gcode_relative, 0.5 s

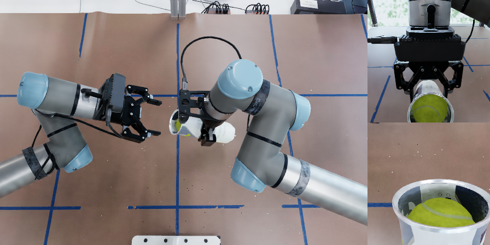R 428 -82 115, 0 18 -98, 100 -2 0, 74. L 428 36 197, -2 -85 -53, -100 2 0, 87. Camera 186 -20 807, 35 -1 -94, -2 -100 1

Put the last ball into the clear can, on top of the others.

T1 G91 G1 X0.1 Y-25.6 Z13.9 A18.0 B-4.1 C-10.6 S34.5
T2 G91 G1 X0.3 Y38.8 Z24.2 A0.0 B0.0 C0.0 S87.6
